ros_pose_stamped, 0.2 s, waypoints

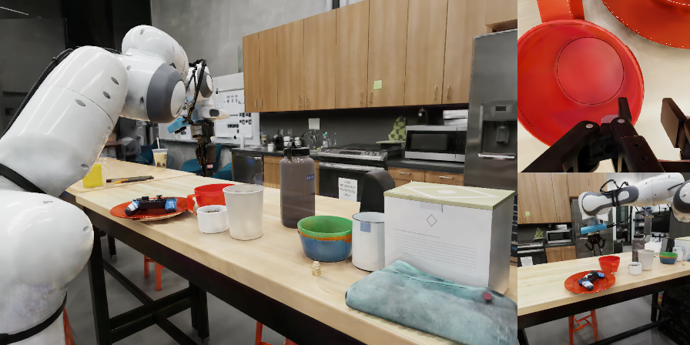R 667 220 118, -9 -12 -99, 50 85 -15, 32. Camera -180 -481 282, 85 51 -15, 51 -86 -4
pose: {position: {x: 0.6674, y: 0.2199, z: 0.1178}, orientation: {x: -0.264, y: -0.962, z: 0.072, w: 0.026}}
gripper: {position: 0.0317}

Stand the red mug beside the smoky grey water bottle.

pose: {position: {x: 0.6658, y: 0.2172, z: 0.0950}, orientation: {x: -0.262, y: -0.962, z: 0.070, w: 0.022}}
gripper: {position: 0.0323}
